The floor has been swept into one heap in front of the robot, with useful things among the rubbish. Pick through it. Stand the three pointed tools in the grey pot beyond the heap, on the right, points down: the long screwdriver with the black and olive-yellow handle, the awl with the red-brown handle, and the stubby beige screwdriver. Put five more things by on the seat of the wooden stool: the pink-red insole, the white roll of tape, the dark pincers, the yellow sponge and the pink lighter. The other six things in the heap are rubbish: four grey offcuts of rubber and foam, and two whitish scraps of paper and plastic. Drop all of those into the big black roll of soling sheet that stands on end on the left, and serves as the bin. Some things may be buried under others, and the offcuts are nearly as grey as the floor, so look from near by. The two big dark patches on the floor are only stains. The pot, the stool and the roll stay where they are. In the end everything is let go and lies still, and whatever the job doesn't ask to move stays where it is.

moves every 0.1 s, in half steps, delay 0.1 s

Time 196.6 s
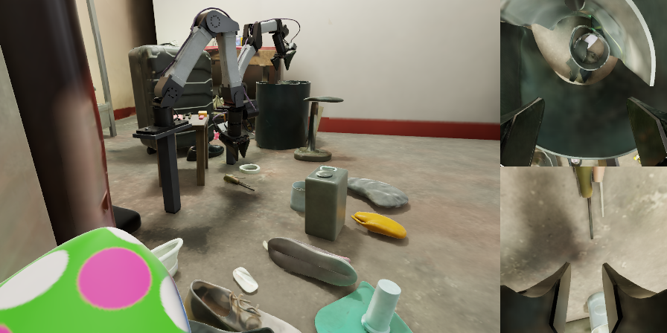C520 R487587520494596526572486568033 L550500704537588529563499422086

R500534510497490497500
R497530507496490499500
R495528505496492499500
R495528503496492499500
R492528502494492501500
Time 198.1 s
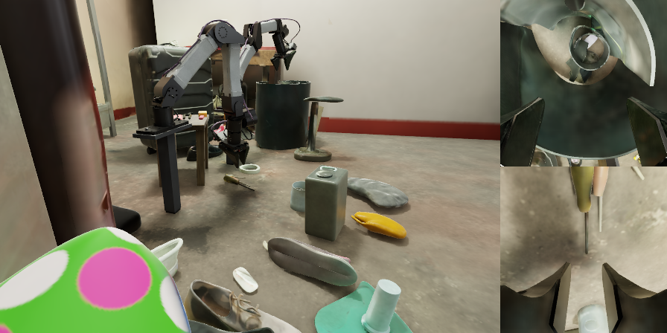C520 R487595523494597525567485573033 L550500704537588529563499422086

hold
hold
R497500497
R495500495
R495500495
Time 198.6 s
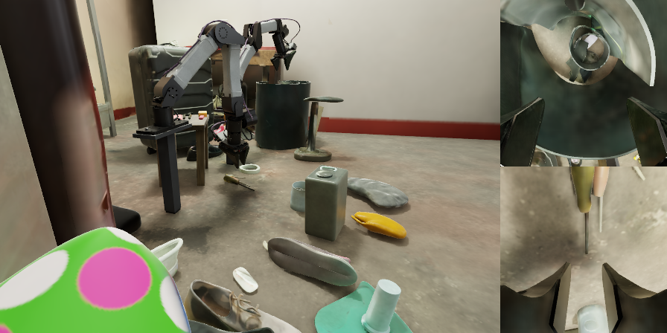C520 R487595523494597524567486573033 L550500704537588529563499422086

R497500497
hold
hold
hold
hold
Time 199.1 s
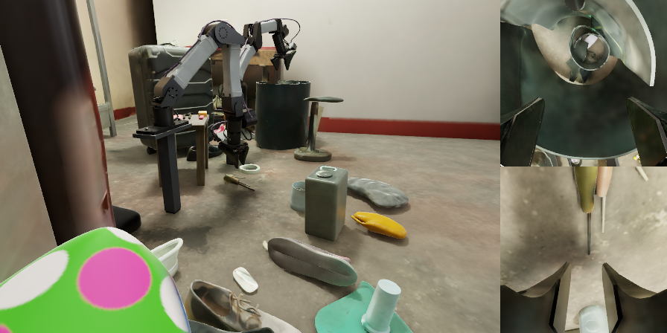C520 R486596523493597524567487573033 L550500704537588529563499422086

R499530504500500500495
R496558511500500500495
R497562513
R504564519
R516560527506502492500
R525560529508504490500
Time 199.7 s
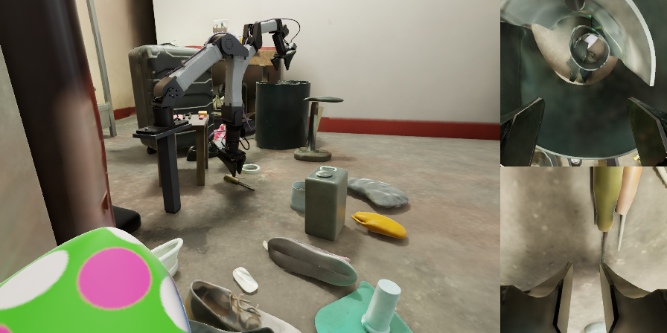C520 R483607522489597520566492575029 L550500704537588529563499422086

R520556524508504492500
R517532519506504492500
R519512518506504492500
R516500517507504494500
R514498515507504494500
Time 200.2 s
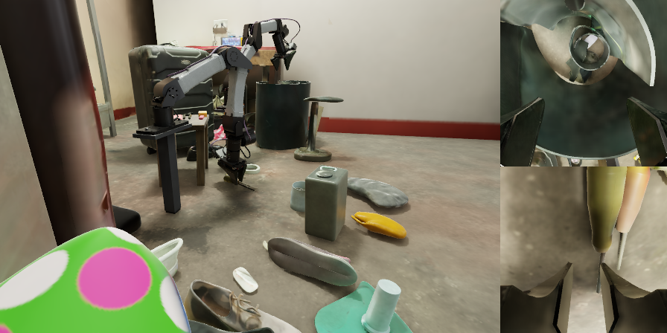C520 R484615524491597521566490575029 L550500704537588529563499422086

R511498514505504495500
R511498512505504497500
R509506510503504497500
R506512509
R500518508
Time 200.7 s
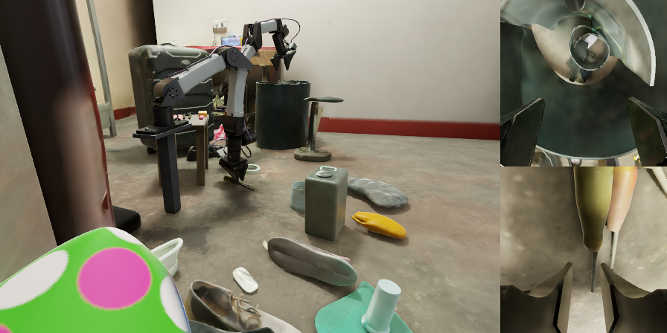C520 R486615525493597523566487574029 L550500704537588529563499422086

R494522508
R490520509
R492518510
R491512512
R489510515
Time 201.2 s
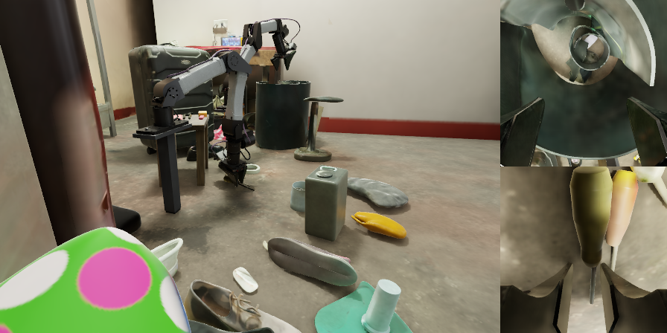C520 R485619527493597523566487574029 L550500704537588529563499422086

R492506510
R495506505
R500504498500502500472
R501504496500502500472
R499504496500502500481
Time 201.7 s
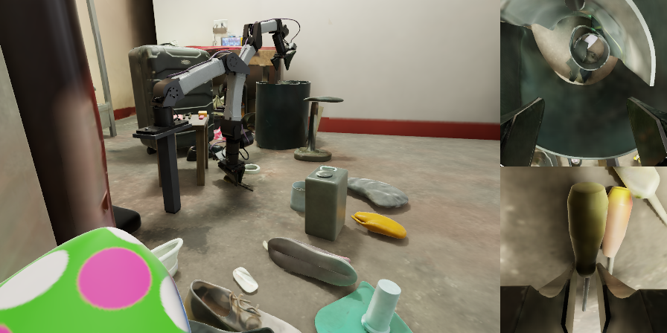C520 R483619529493597524566487574020 L550500704537588529563499422086

R499504496500502500481
R499502496500502500481
R508496488
R514490480
R514468480
R518446479
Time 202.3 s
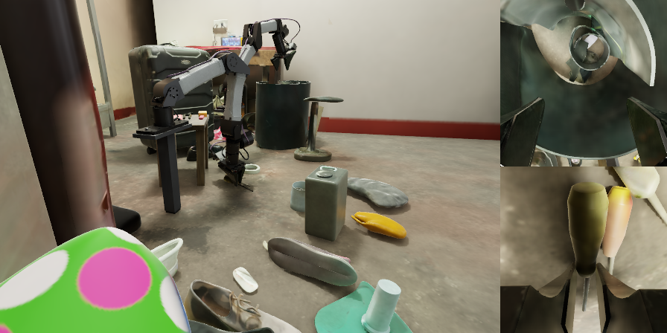C520 R484619529493597524567487573020 L550500704537588529563499422086

R515414486
R517386502502494498490
R514366509502494498490
R515358511502494498490
R504398499
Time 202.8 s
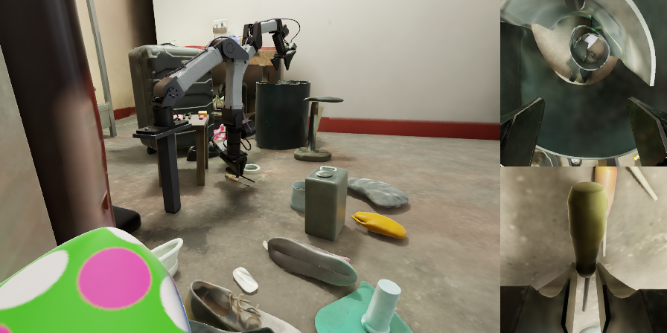C520 R486605527494597525568486572020 L550500704537588529563499422086

R494440491497494503490
R486476485495494505490
R483486481495494505490
R491484488497494503490
R494484491
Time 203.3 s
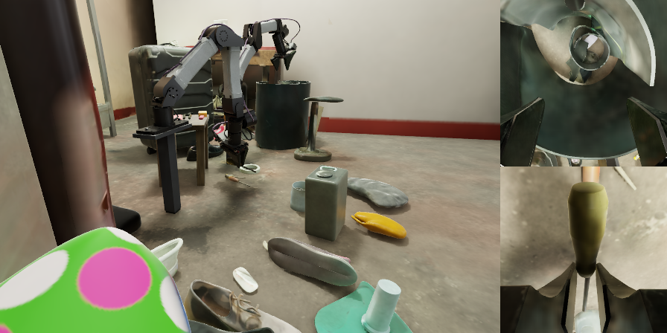C520 R486597527494597524568486572020 L550500704537588529563499422086

R499482496
R504482501
R507486505
R505494503
hold
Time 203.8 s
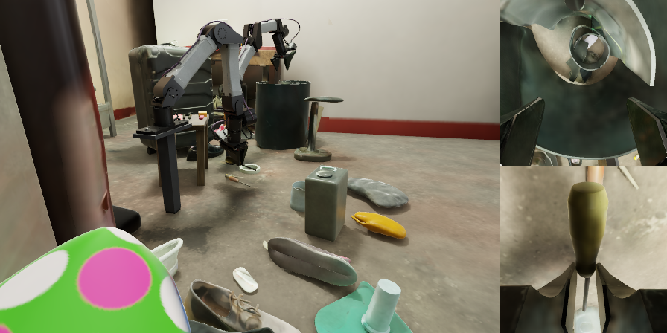C520 R486595526493597524566487574020 L550500704537588529563499422086

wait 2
R507484496505512497490
R515464494509522496490
R531458493519534492490
R548462503525544486490
R552474504529548485490
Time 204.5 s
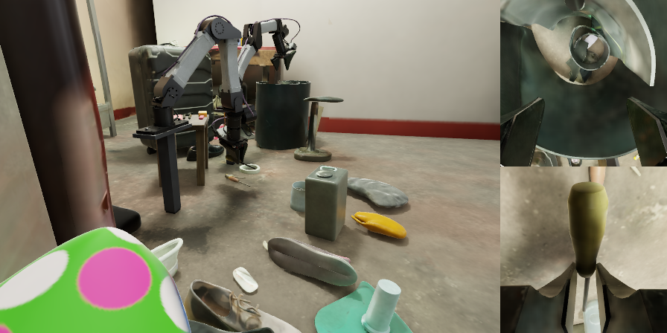C520 R487591522496597526572485568020 L550500704537588529563499422086

R549480507531550485490
R552476511535550482490
R559470515536550479490
R566466518540550476490
R570464519539552475490
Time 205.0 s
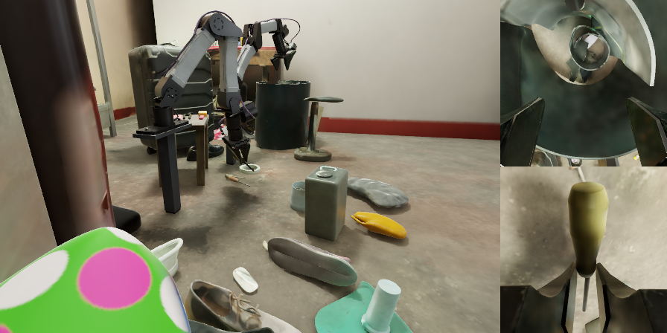C520 R491589517511593534587474542020 L550500704537588529563499422086

R570464517539552475490
R570462517539552473490
R573462514536552469490
R572462508534554470490
R571464506534554468490
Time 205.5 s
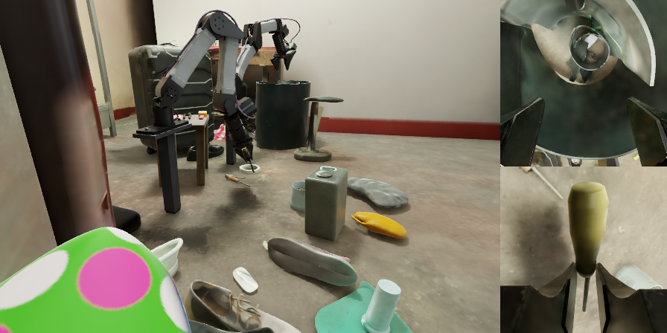C520 R497586515531585542592462511020 L550500704537588529563499422086

R568468501532556470490
R565472497532556470490
R560476492533556472490
R559474488533558472490
R561472488534558472490
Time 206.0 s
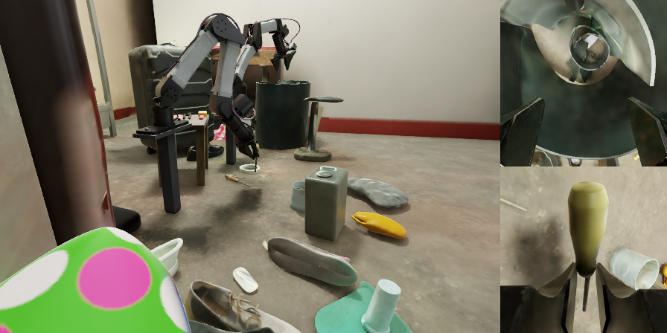C520 R504582514552575540585452479020 L550500704537588529563499422086

R565468487534558470490
R564468485534558470490
R564466483534558470490
R564464483536558467490
R564464485536558467490
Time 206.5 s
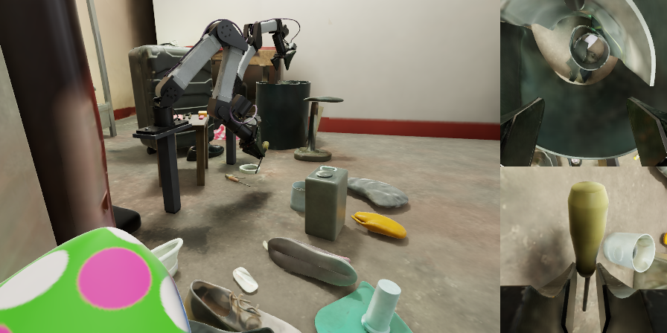C520 R511580510570565530569449449020 L550500704537588529563499422086

R564462485535556465490
R556464495530544469490
R552464496528542469490
R547466497526540469490
R545468498526540469490
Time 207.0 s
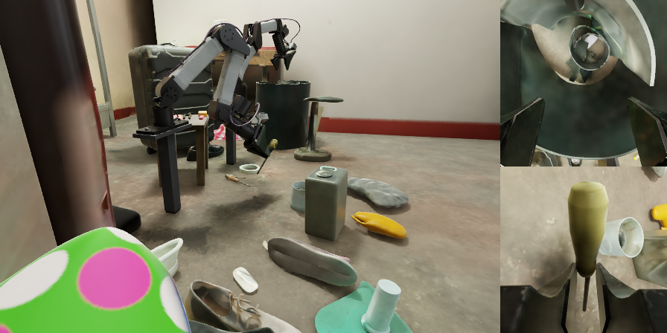C520 R516578506581556517550449430020 L550500704537588529563499422086

R541470499524538472490
R539470501524536472490
R539470501524536470490
R535474502522532472490
R528478506519524475490
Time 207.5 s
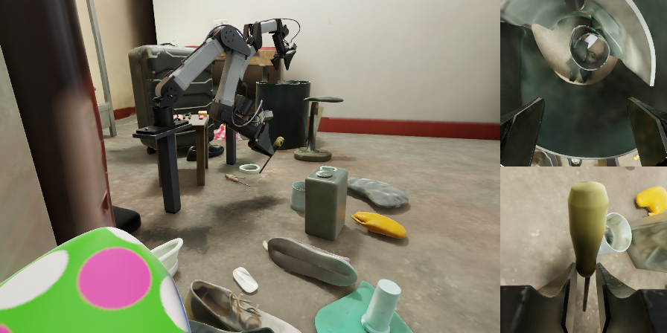C520 R520576503587548503530451418020 L550500704537588529563499422086

R523480509516516480490
R521482512514512480490
R520482514514508482490
R520484516512508483490
R520482514512506483490
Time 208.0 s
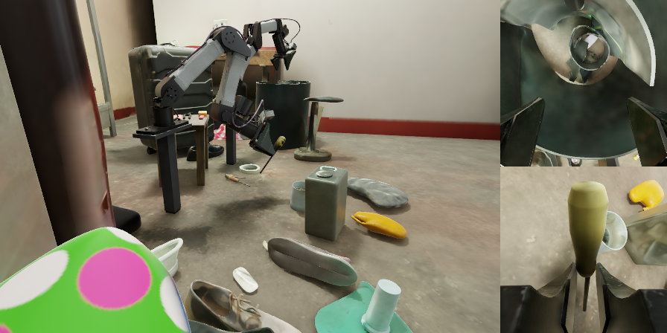C520 R521575502589546498522452415020 L550500704537588529563499422086

R517482511511504485490
R512482508508502488490
R510486506505500493490
R507492503
R502496502
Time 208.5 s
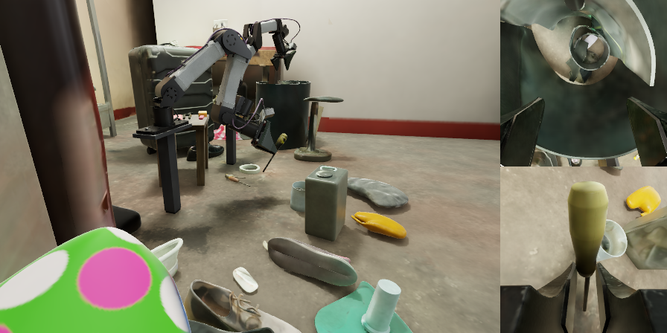C520 R523573504592540497517455413020 L550500704537588529563499422086

hold
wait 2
R509496494505512495490
R519492485510528490490
R531490476517540486490
R535494465519546485490
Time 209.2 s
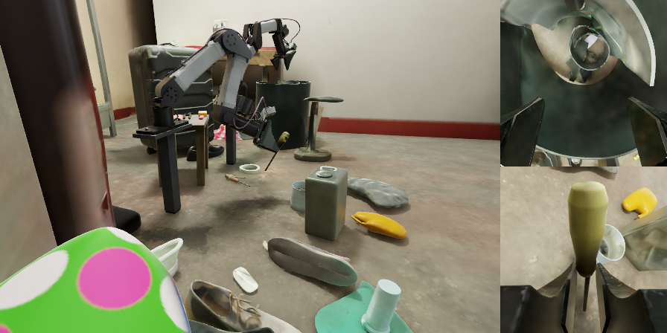C520 R526571504593536493510458410020 L550500704537588529563499422086

R540502452520550489490
R546510440519550492490
R553516426519550494490
R553520420518548496490
R538524432515538501490
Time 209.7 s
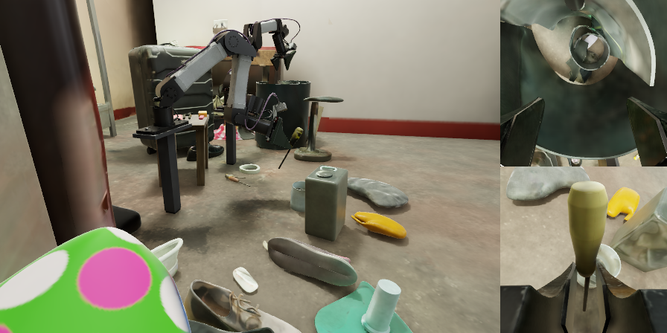C520 R537568500593526475483472406020 L550500704537588529563499422086

R536524434513532503490
R538524434513530503490
R545526428513530503490
R545526420513530503490
R541526419513530503490
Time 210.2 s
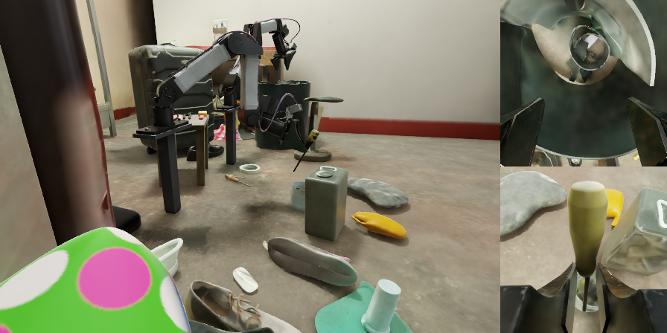C520 R551567487587524458460487409020 L550500704537588529563499422086

R531528429511524504490
R527530432511524504490
R527534430511522504490
R516546445510518506490
R501556459508514506490
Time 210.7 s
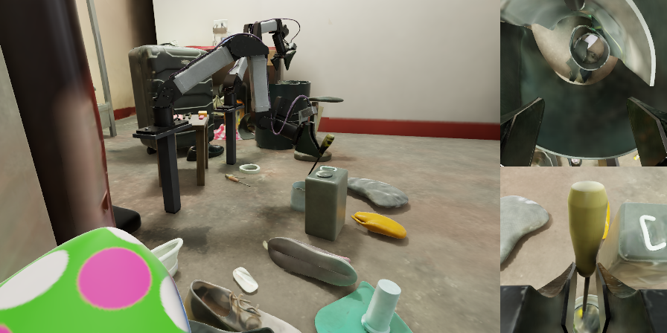C520 R560567475582524448447497415020 L550500704537588529563499422086

R485564481504508509490
R478562495502504510490
R477564505500504508490
R476566512
R473570518
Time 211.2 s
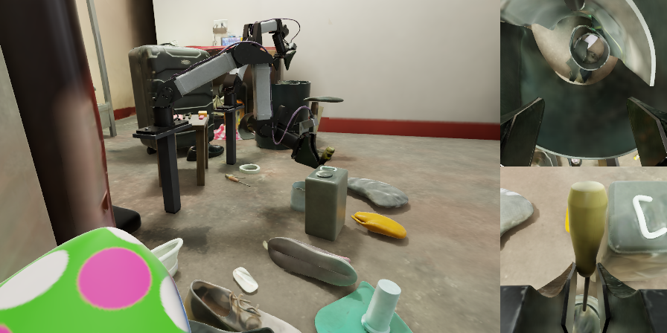C520 R558578470578528444442498419020 L550500704537588529563499422086

R473568518
R478554513
R486540509501504496490
R489528507501504494490
R489526507501504496490
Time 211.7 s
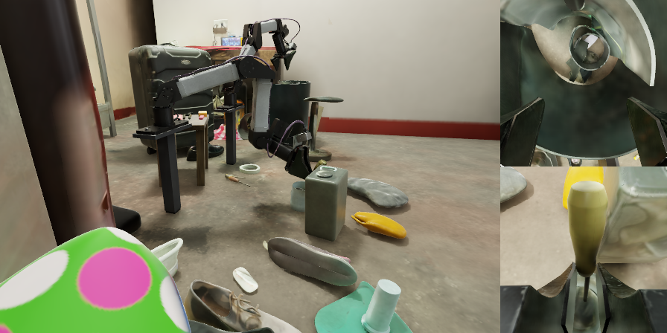C520 R554589473578529444443496418020 L550500704537588529563499422086

R489524507
R491522504
R491520504
R488522503
R486524503
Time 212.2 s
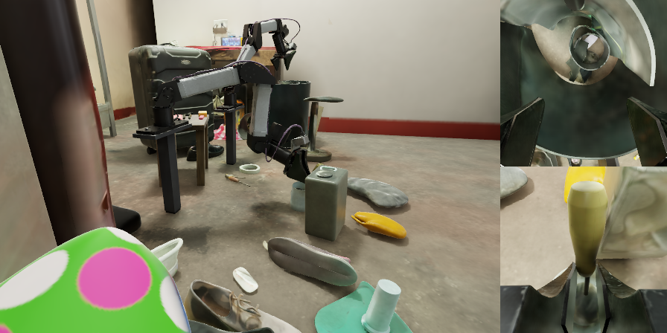C520 R553593474578528444442498418020 L550500704537588530563499422086

R488522503
R490516502
R494512499
R494508499498502500516
R494510499498502500516
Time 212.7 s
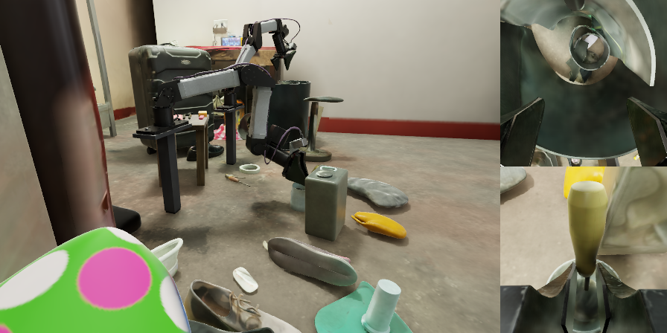C520 R552595475578528444442499419020 L550500704537588529563499422086

R491510498498502502514
R489514498
R487516499497502507500
R489514498
R493512497
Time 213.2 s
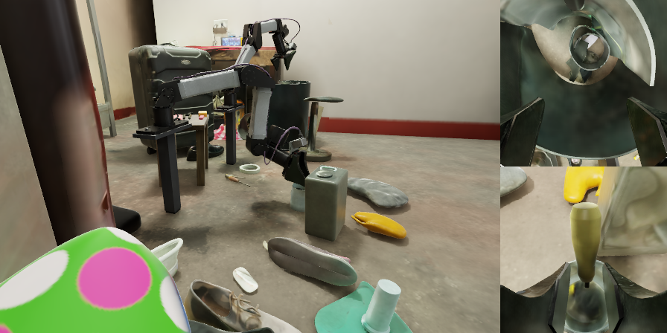C520 R552595475578526443441499419035 L550500704537588530563499422086

R496508499
R496506499
R496506499
R498504498
hold
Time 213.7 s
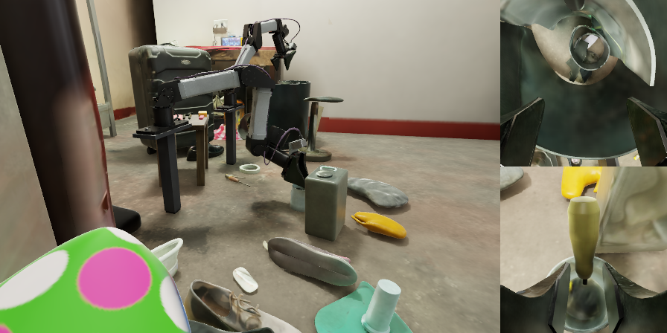C520 R551596475577528443441498419035 L550500704537588530563499422086

hold
hold
hold
R485474514
R469450526
R449430545495488505500
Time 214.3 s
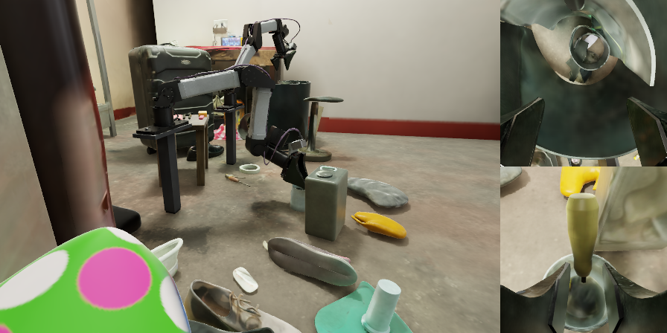C520 R549597475577529443441496419035 L550500704537588530563499422086

R454402560495480503500
R466410559491470504500
R475430553487464507500
R480452548484458510500
R483462549482452512500
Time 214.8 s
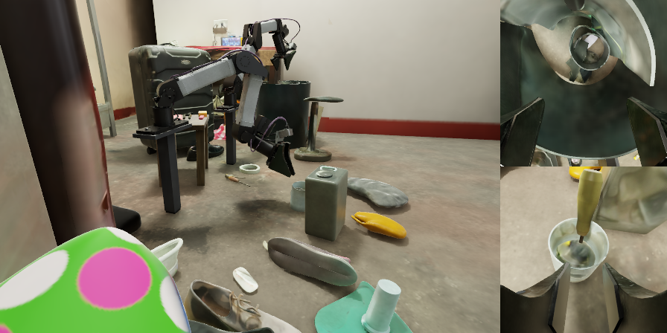C520 R536589484580534451453485413035 L550500704537588530563499422086

R490460556482448510500
R495454561483446508500
R498452562485444506500
R498452562485442506500
R498454562485442507500
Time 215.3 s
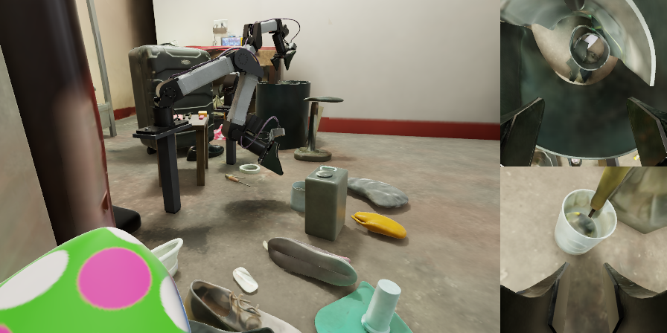C520 R528590489586541468481468407035 L550500704537588530563499422086

R496454564485442507500
R495454567485442507500
R493458567485440507500
R488462564486440509500
R485466561486442511500
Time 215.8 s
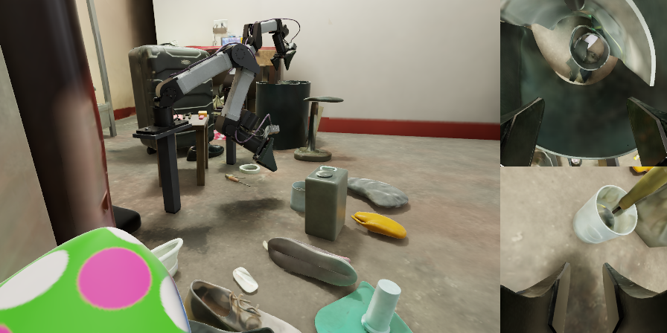C520 R522589496586549489513457411035 L550500704537588530563499422086

R483468561485442514500
R479474562485440514500
R473478560483440516500
R468482557482440519500
R466482557482440519500
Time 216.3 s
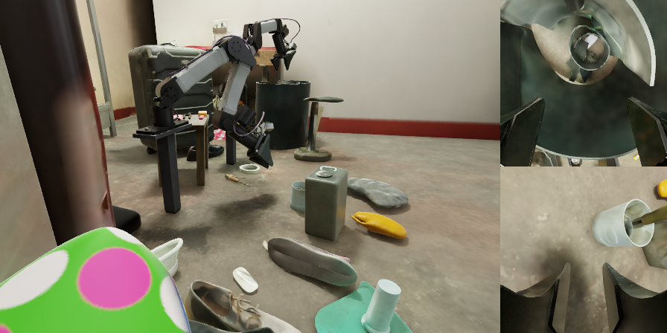C520 R517587503581558507542451424035 L550500704537588530563499422086

R466482557482440519500
R463484554482440519500
R458488551482440521500
R458488549482440521500
R456490549482440521500
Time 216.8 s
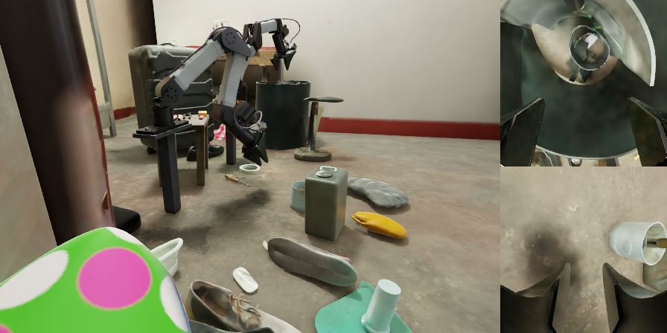C520 R512587510568570521568450446035 L550500704537588530563499422086

R454490550482440521500
R454490550483440522500
R458486551485440522500
R463484554486440522500
R463484554486442522500
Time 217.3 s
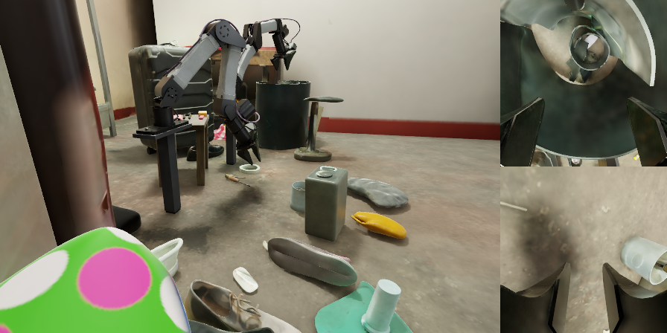C520 R504588516550582529586456476035 L550500704537588530563499422086

R458486551486442522500
R456486549485442524500
R454486548485442524500
R455484547485442524500
R453484546485442524500
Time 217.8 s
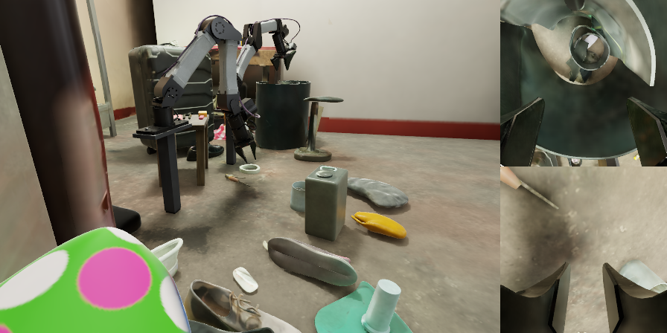C520 R498589523530591529594466508035 L550500704537588530563499422086

R451486544485442526500
R450486542485444526500
R448486541483444526500
R443490536482444529500
R435498529480444531500
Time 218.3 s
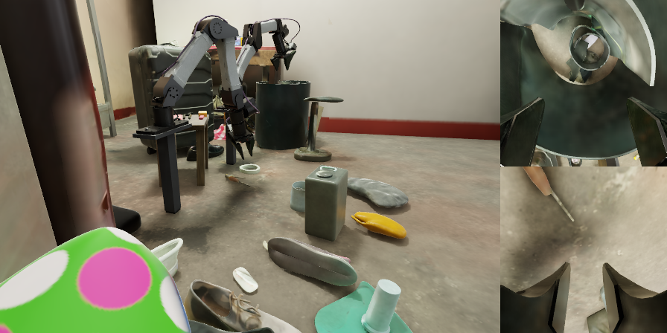C520 R494588531513596525589478539035 L550500704537588530563499422086

R429510521477446532500
R430528508480456531500
R436536496484468528500
R446536490489478525500
R458528495494484520500
